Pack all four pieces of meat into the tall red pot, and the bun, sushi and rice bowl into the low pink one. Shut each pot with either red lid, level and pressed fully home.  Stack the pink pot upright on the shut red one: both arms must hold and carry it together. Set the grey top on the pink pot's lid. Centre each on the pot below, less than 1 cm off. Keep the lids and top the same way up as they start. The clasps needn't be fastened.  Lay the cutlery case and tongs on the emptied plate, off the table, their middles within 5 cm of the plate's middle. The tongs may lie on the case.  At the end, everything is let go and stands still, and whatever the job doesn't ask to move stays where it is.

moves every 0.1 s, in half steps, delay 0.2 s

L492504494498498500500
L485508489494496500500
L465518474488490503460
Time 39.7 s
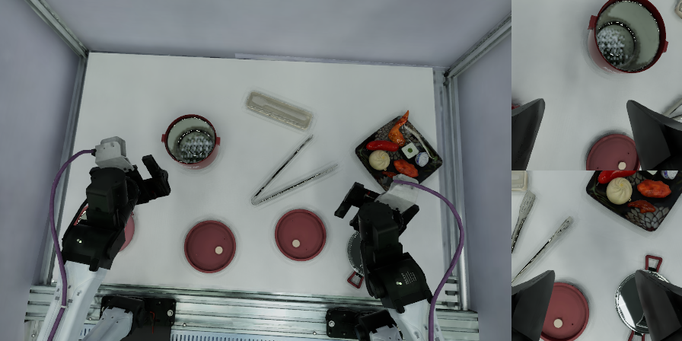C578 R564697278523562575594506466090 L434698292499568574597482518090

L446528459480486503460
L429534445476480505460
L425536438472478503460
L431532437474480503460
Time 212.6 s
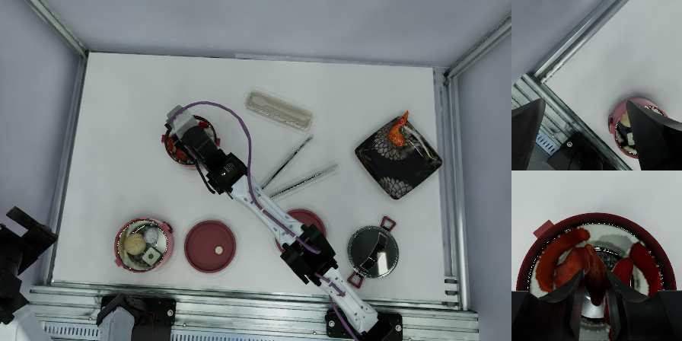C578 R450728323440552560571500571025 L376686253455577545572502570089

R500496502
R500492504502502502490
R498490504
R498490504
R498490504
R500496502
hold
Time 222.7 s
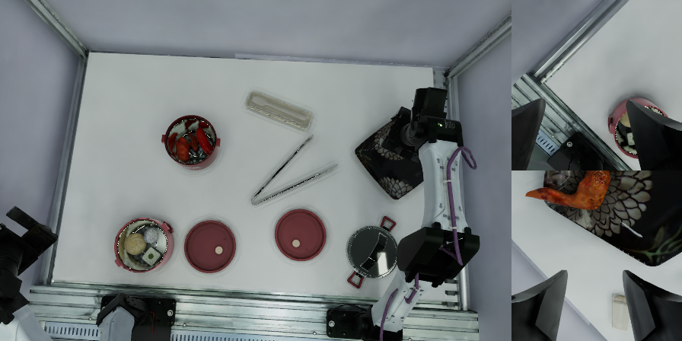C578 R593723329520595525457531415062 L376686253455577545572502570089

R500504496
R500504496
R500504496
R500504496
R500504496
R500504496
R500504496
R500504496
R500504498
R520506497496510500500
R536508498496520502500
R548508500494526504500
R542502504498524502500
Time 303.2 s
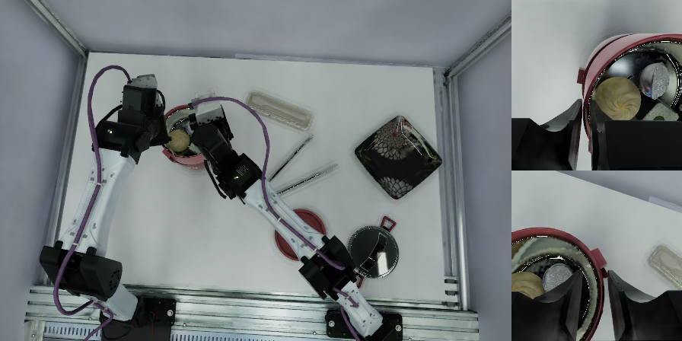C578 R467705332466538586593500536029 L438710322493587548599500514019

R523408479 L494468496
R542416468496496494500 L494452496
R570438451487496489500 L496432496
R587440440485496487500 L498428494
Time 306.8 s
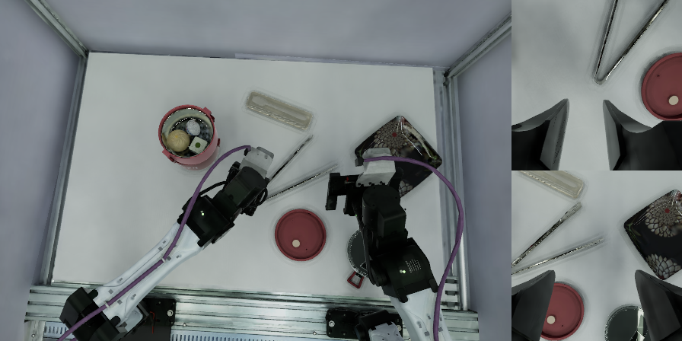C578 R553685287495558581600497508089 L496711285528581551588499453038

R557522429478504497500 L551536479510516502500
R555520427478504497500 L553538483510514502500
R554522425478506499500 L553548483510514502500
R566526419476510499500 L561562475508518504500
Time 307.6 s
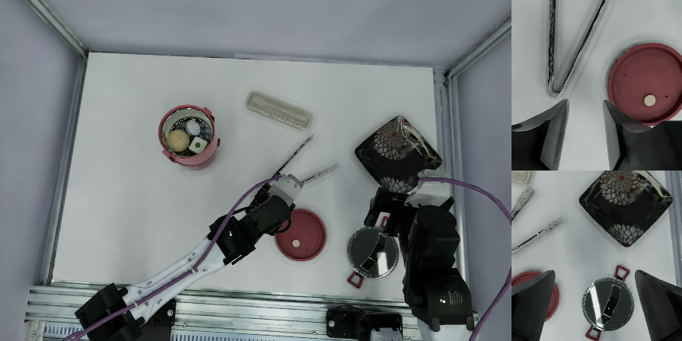C578 R575684275512563577599498487089 L512722275540577549579498438038

R568522419476520505500 L533542486508510506500
R562522419476520507500 L526540491506508506500
R550522425478516507500 L516532497506506506500
R549514428480518509500 L508522504506502506500
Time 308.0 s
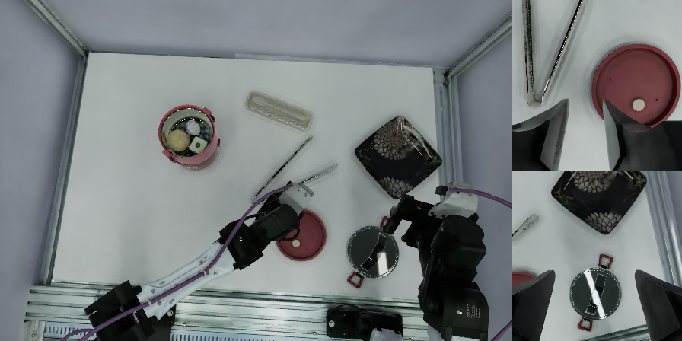C578 R587684269522566572596498472089 L519725272544576548575498434038

R549506430482518509500 L502520504506502506500
R539502436484516509500 L498520504504500508500
R535492440486514509500 L496520504504500508500
R527488447488512509500 L496520504504500510500
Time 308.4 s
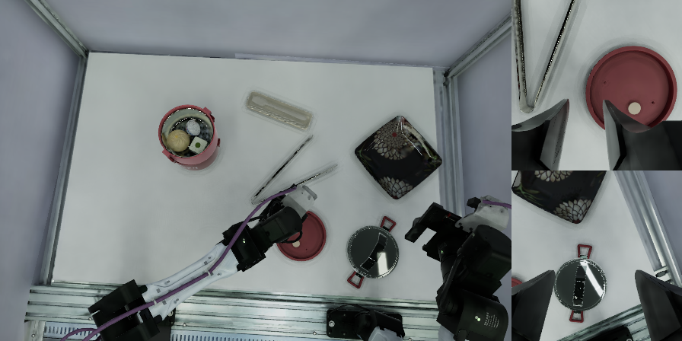C578 R600686261533570563589498455089 L520726272546574548574498433038

R524488451489510511500 L496520504504500510500
R512494459489506511500 L494520504504500510500
R500500466489500511500 L494520504502500510500
R495502470491498510500 L494518504502500508500
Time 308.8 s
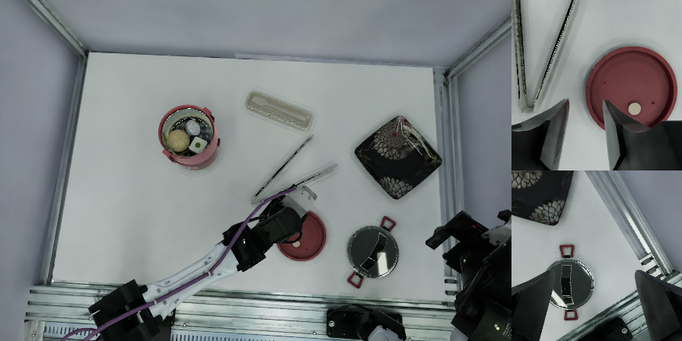C578 R609684255541572556582499442089 L521726272546574549574498433038

R495502470491498510500 L494518504502500508500
R495498472492498508500 L494518504502500508500
R489498477492494508500 L494518504502500510500
R485504479492492508500 L494518504502500510500
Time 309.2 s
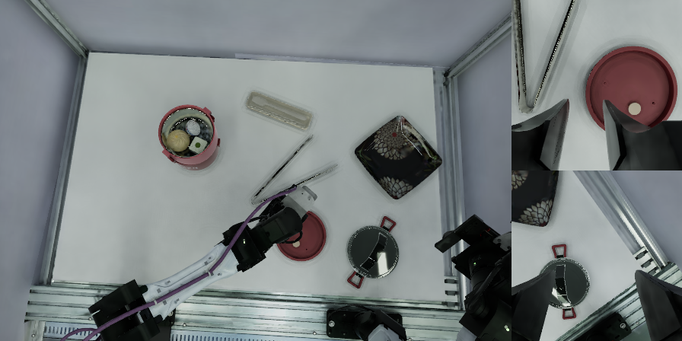C578 R613684252544573552577499436089 L521726272546574549574498433038

R483508481492492508500 L496518504502500508500
R481510483494492508500 L496514504504500508500
R477512485494490508500 L496510504504500506500
R477516487494490508500 L496510504504500506500
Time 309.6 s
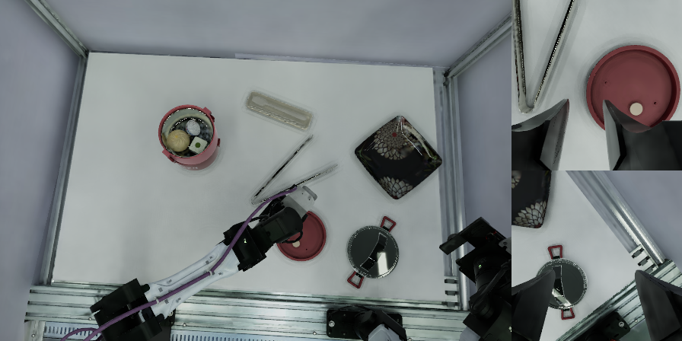C578 R615684251545574551576499435089 L520728272545575549574499433038

R475516487492488508500 L496510502502500506500
R475516487492488508500 L496512502502500506500
R475512489494488506500 L496512502502500506500
R475512489494488506500 L496512502502500506500
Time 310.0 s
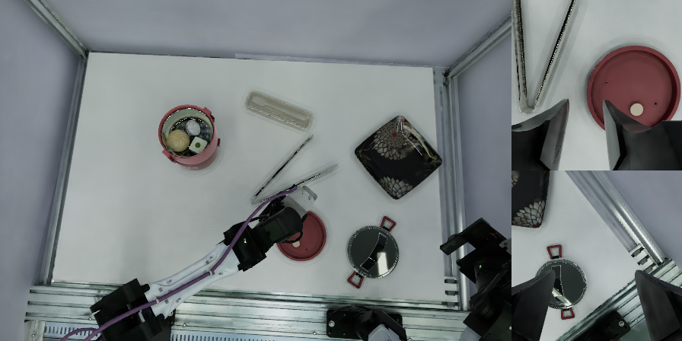C578 R615685250545574550575499434089 L520727272545575549574499433038

R475512489494488508500 L496510502502500506500
R475510489494488506500 L496510502502500506500
R475510489494488506500 L496510502502500506500
R475510489494488506500 L498510502502500506500
R475510489494488506500 L498510502
R475510489494488506500 L498510500
R477510489494490506500 L498508500
R479510489494492506500 L498506500
R486508491496496506500 L498506500
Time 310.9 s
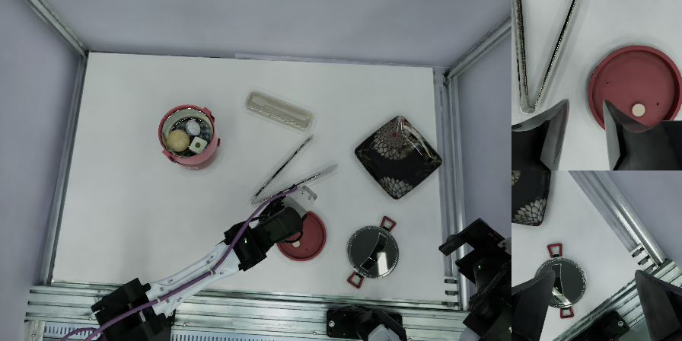C578 R614685250543574551577499436089 L520728272544575549575500433038

R490508492496498504500 L498506500
R492506494 L498506500
R494506494 L498506500
R494506494 L498506502
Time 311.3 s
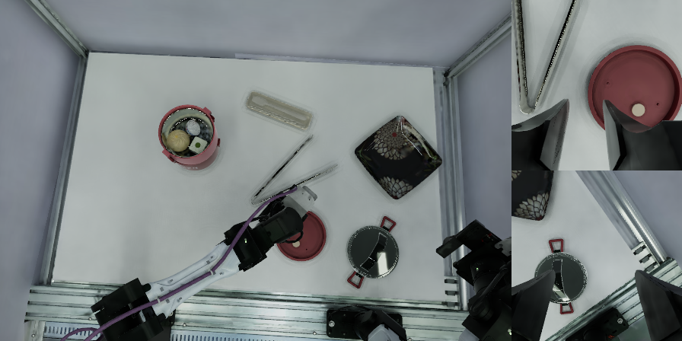C578 R613686250541575551578499438089 L520728272544575549575500433038

R496506494 L498506502
R494506494
R494506494
R494506494
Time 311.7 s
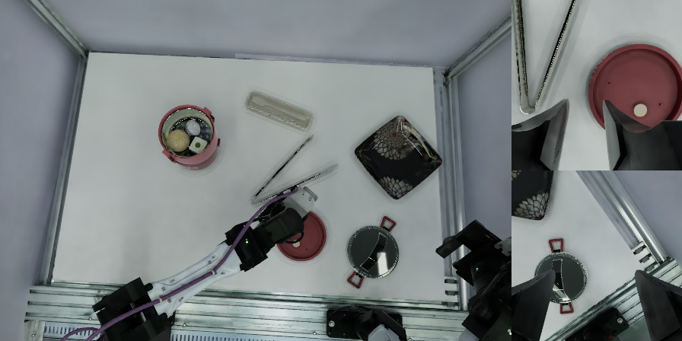C578 R613686250541575551578499438089 L520729272543575550574502433038

R496506494
R496506494
R496504494
R494504494
R496504494 L502504500
R496504494 L502510498
R496504494 L504526498
R494504494 L508540496
R494504494 L508552496
R494504494 L508556494
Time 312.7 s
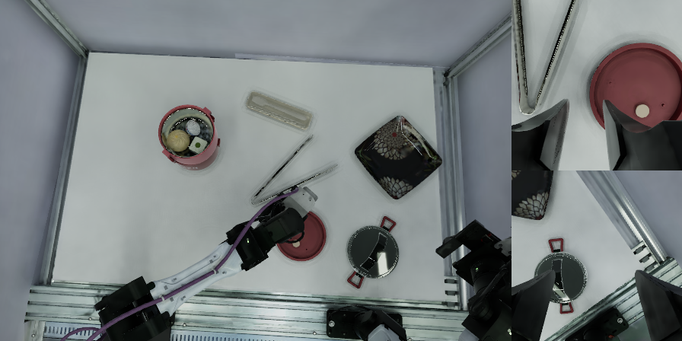C578 R613686250541575551578499438089 L520731272542576550574502433038

R494504494 L506548496
R494504494 L508530500502498494500
R496504494 L510520502502498492500
R498502496 L508516502502498492500
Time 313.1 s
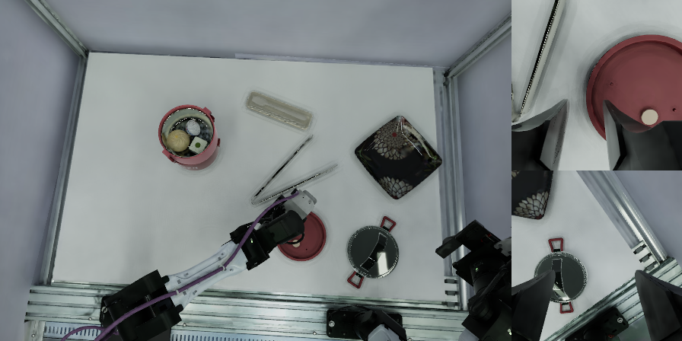C578 R613686249541576551578499438089 L520739271541577549574503433038

L506520500500498494500
L504524498
L502520498
L502520498
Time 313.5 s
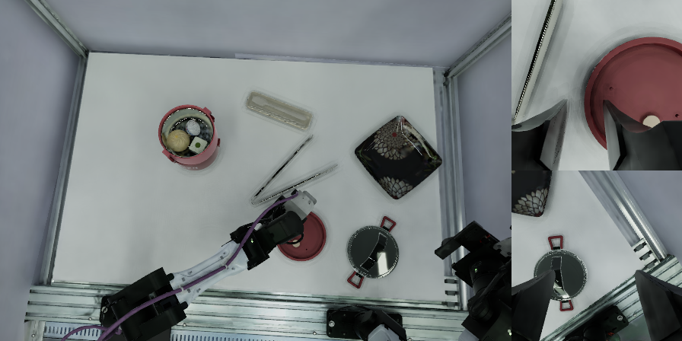C578 R612686249541576550578499438089 L521741272542576550574503433038

L502518498500500496500
L502514498
L500512496
L500508496
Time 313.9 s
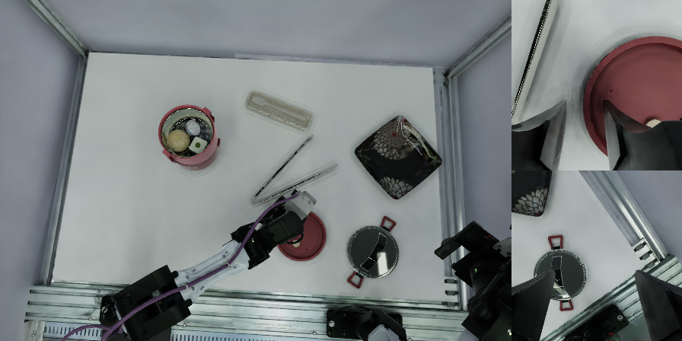C578 R612686249540576550578499438089 L521744272542576550574503433038

L500504496
L500504496
L500504496
L500504496
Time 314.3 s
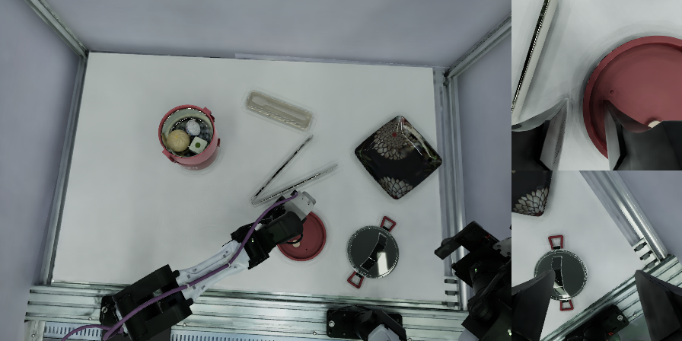C578 R612686249540576550578500438089 L521744272543576550574503433038

L500504496
L500504496
L500504496
L500504496
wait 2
L504498498
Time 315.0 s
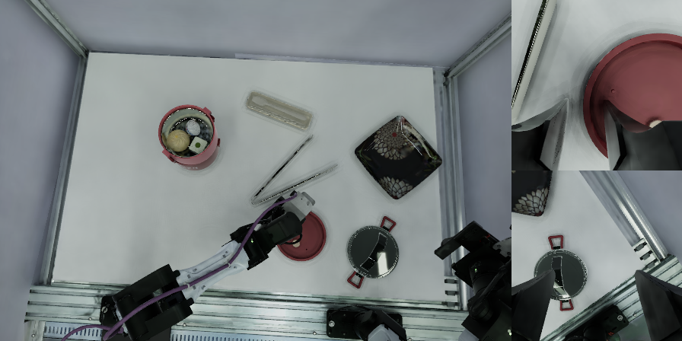C578 R612686249540576550578500438089 L521745271543576550574503433038

hold
hold
hold
L502500498500500498461
L502500498500500498461
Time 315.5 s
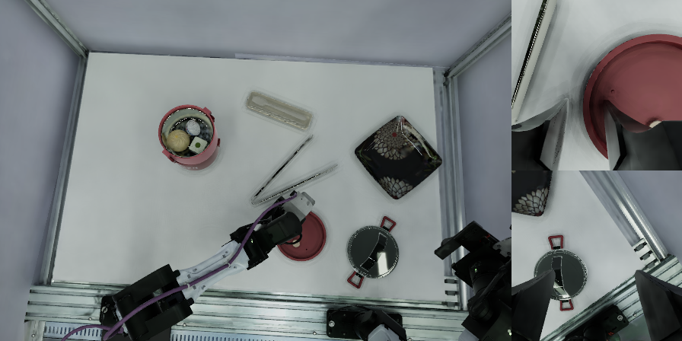C578 R612686249540576550578500438089 L521745272543575550574503433038

L502500498500500500474
L500500498498500500492
L500500498498500500492
L500500498498500500492
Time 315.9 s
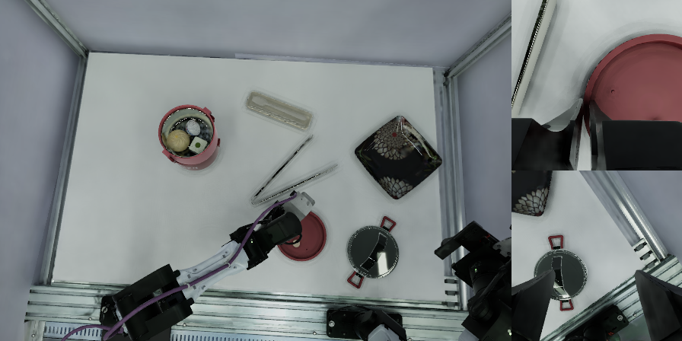C578 R612686249540576550578500438089 L521745272543575550574502433008

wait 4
L500494500
L500488500
L500472500
L500456500
L492430504
L487406511502498500492
L473380523504496496492
L468362540506494492492
L447354557506490492492
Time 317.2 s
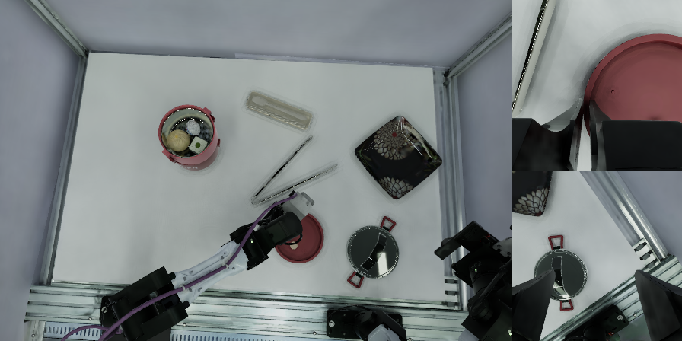C578 R612686249540576550578500438089 L519742270540578548574503433008

L429358570506488494492
L415366570506490496492
L411372566506492498492
L411372562504494498492
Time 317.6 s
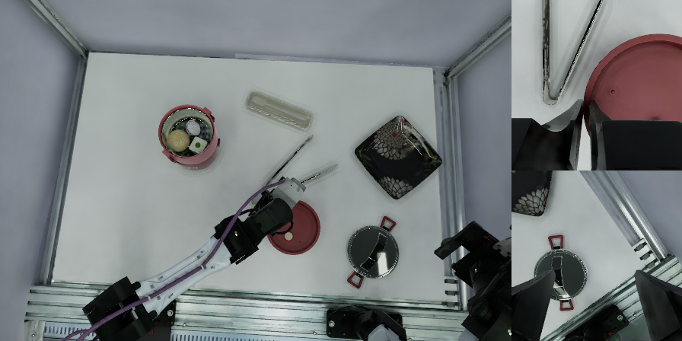C578 R612686249540576550578500438089 L511726277539577551578502438008

L413370560504494498492
L413370558506494498492
L411372556506494498492
L407380555504494498492
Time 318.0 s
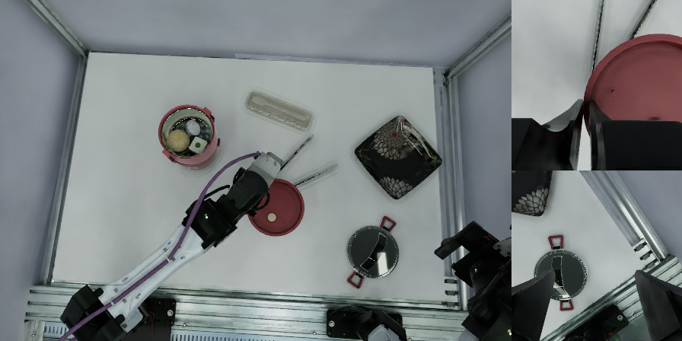C578 R612686249540576550578500438089 L498711288535577554583501444008

L403384555504494498492
L404402551504496500492
L410424544504496500492
L424442536
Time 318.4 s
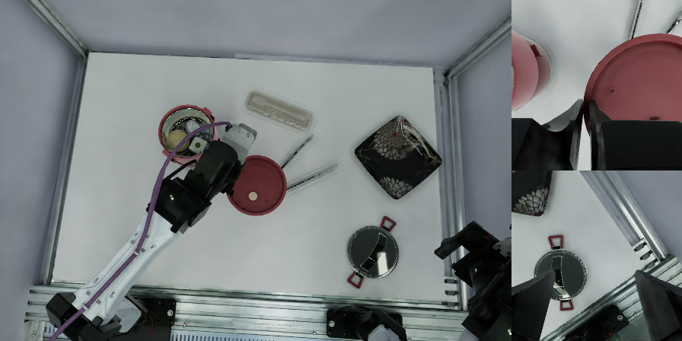C578 R612686249540576550578500438089 L484697298532576557587501450008

L428462538502498500492
L426470544504498500492
L424478552504496500492
L423490556504496500492
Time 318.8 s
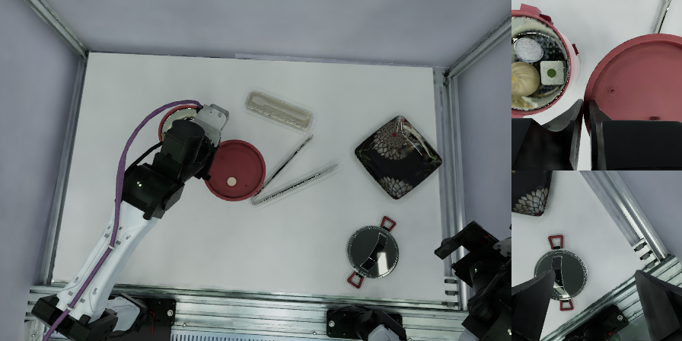C578 R612686249540576550578500438089 L472691305529576558589501454008

L429492558504496500492
L436492551506498498492
L454486542508500498492
L464482538510502498492
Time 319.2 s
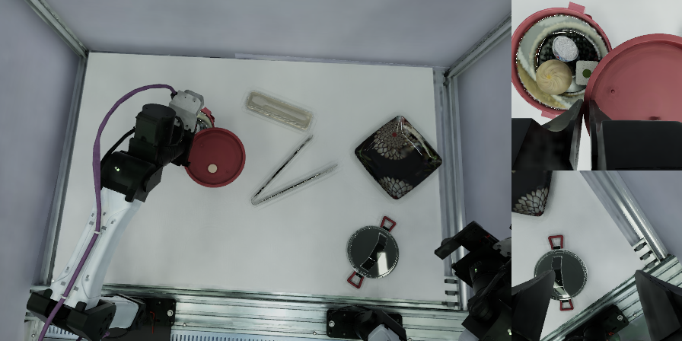C578 R612686249540576550578500438089 L459692312524578558592501460008

L472480537510502498492
L474480537510502498492
L474478537512502497492
L478476533512502497492
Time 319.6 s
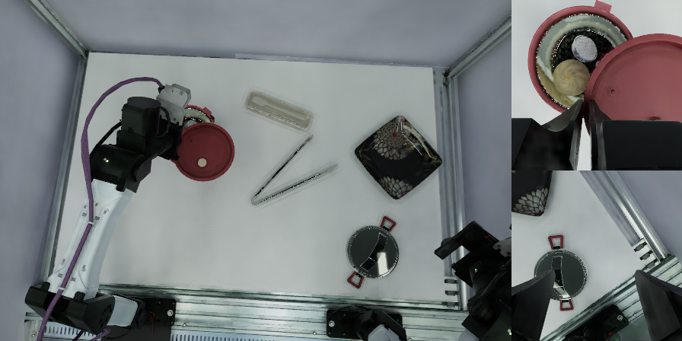C578 R612686249540576550578500438089 L453694315523579557592501462009

L481474531512502495492
L486474533512502495492
L484476533512502497492
L484474533514502497492
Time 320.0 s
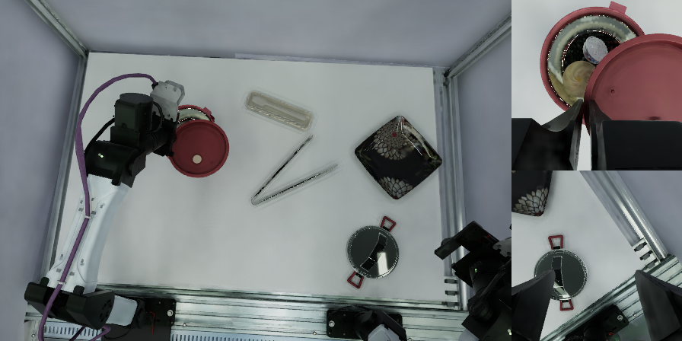C578 R612686249540576550578500438089 L450695317522579557593501463009

L485472531514502497492
L489472529514502497492
L493472524512504497492
L497472524512504497492
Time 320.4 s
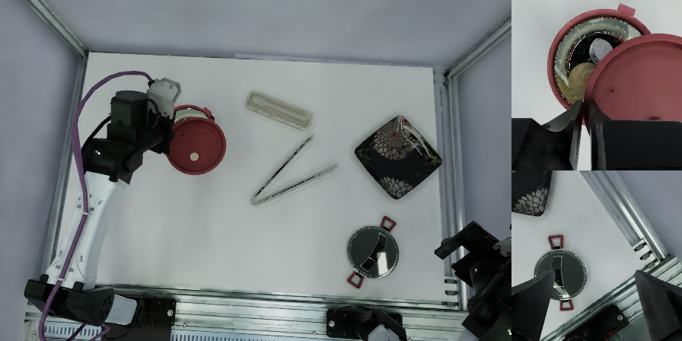C578 R612686249540576550578500438089 L448696318522579558593501464009

L497472522512504497492
L495472522512504497492
L495472520512502497492
L495472520512502497492
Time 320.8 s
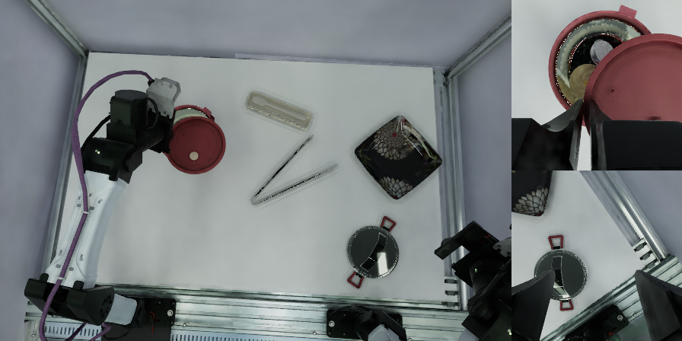C578 R612686249540576550578500438089 L448696319522578558593501463009

L495472520512502497492
L495472520512502497492
L495472520512502497492
L495472520512502497492
L497478516508502498492
L500488508
L502496502
hold
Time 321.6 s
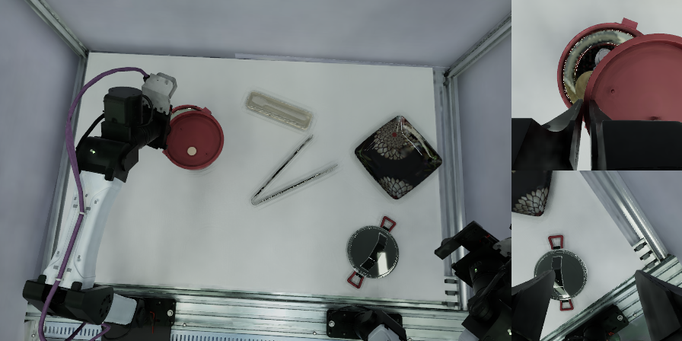C578 R612686249540576550578500438089 L447692321523575561593501463009

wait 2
L496504506
L491508510
L479516525
L470522534
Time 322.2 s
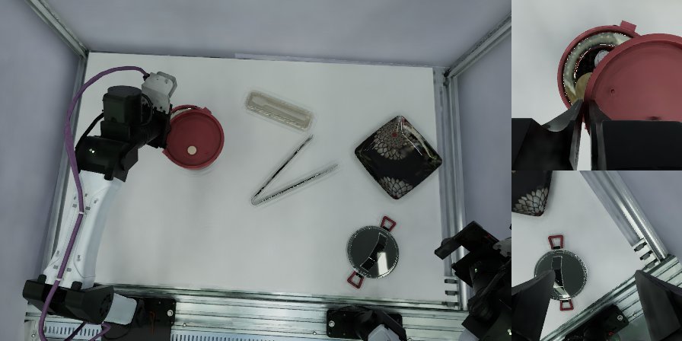C578 R612686249540576550578500438089 L447692322524575561593501462008

L475518529
L479516529502502498492
L485510523
L487506525
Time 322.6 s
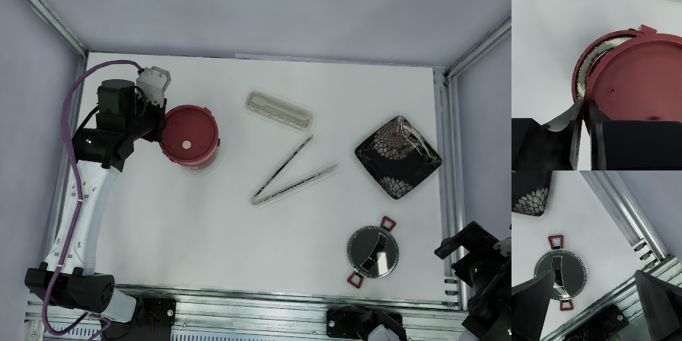C578 R612686249540576550578500438089 L443696326523576560593501463008

L487506523
L491508516
L497512512
L498512510
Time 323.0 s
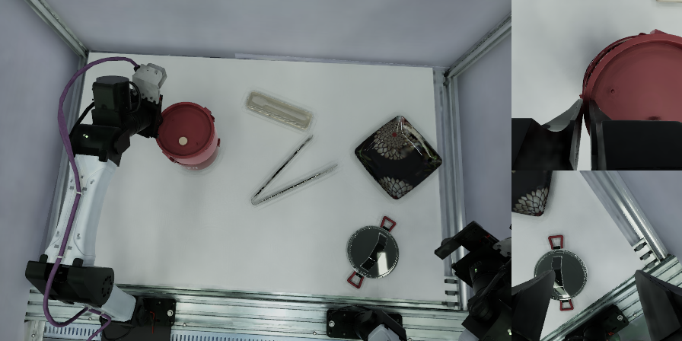C578 R612686249540576550578500438089 L440698329524576561593500463008

L498516508
L498520504
L498524500
L498524496
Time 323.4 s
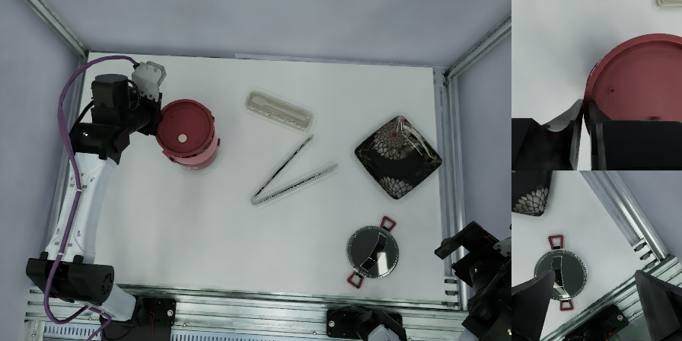C578 R612686249540576550578500438089 L440698331525574562593501462008

L500526492494500498492
L498526490492500498492
L498526490492500498492
L498528490492500498492
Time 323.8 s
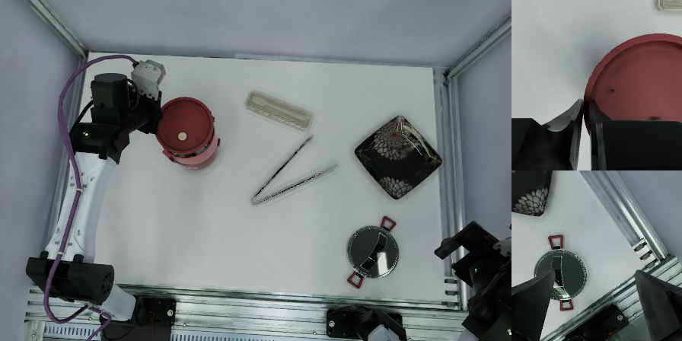C578 R612686249540576550578500438089 L440698332525573563592501462008

L500526490492500500492
L499524488494500500492
L499524488494500500492
L499524488494500500492
L499522488494500500492
L500522490494500500492
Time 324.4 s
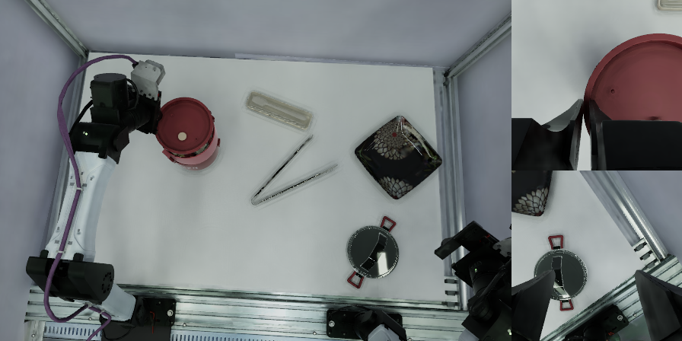C578 R612686249540576550578500438089 L440698332525573563592501462008

L500518490
L500512492
L500512492
L500512492
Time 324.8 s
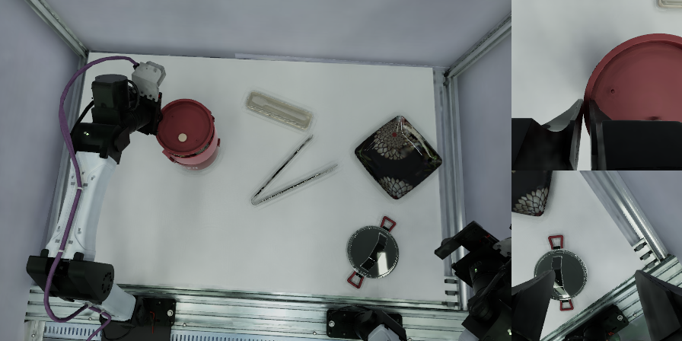C578 R612686249540576550578500438089 L440700332525574562592500462008

L500510492
L500506494
L500502496
hold
hold
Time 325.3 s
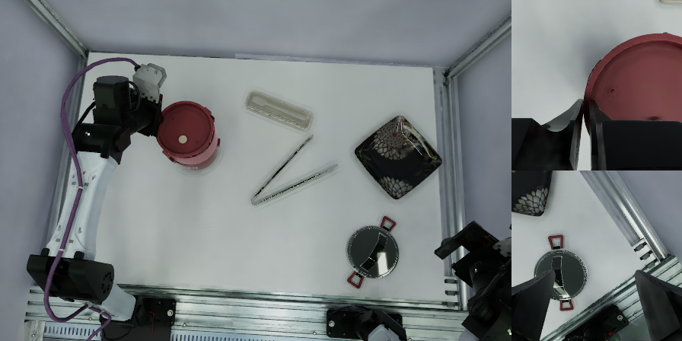C578 R612686249540576550578500438089 L440701331525575561592500462008

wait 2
L500500500
L502504500
L502510500
L502514500
L502508502
L500506502
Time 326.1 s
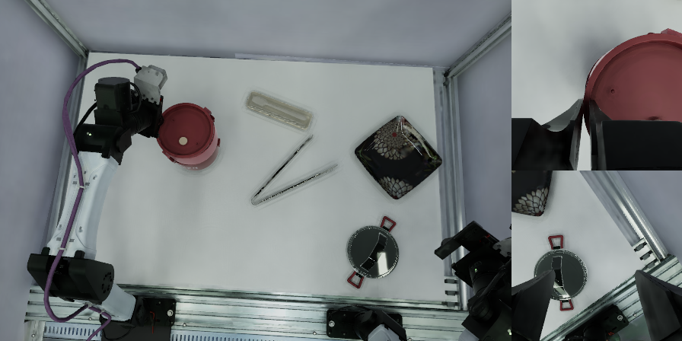C578 R612686249540576550578500438089 L440703330525576560592499462008

L500506500
L500506498
L500510494
L500512494
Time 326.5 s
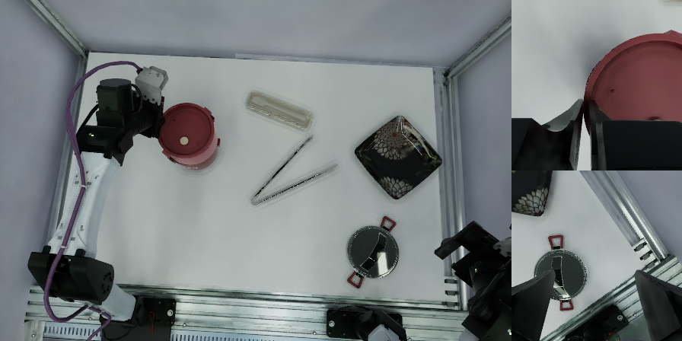C578 R612686249540576550578500438089 L440704331526575561592500462008

L500514494
L500512494
L500512492
L498514492
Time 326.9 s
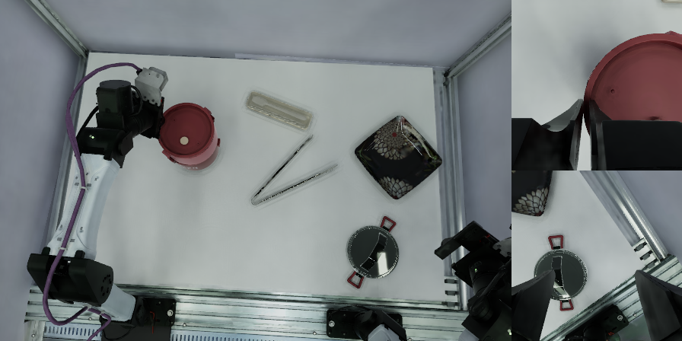C578 R612686249540576550578500438089 L440704331526574562592500462008

L498514492
L498512492
L500512492
L500512492
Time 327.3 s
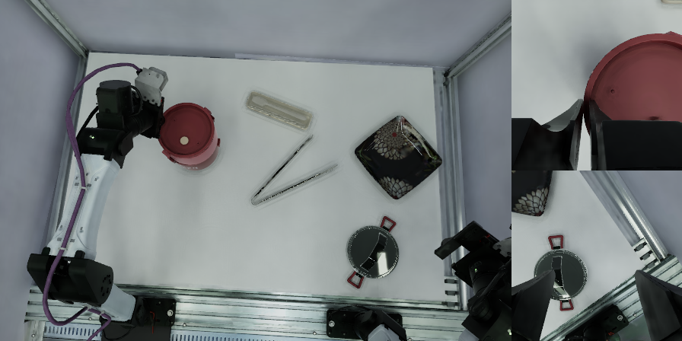C578 R612686249540576550578500438089 L440704331526574562592500462008

L498512492
L498512492
L498512492
L498512492
L500512492
L498508492494498500520
L500502492494498500520
L500492492494498500518
L500478494
L500448496
L500420498
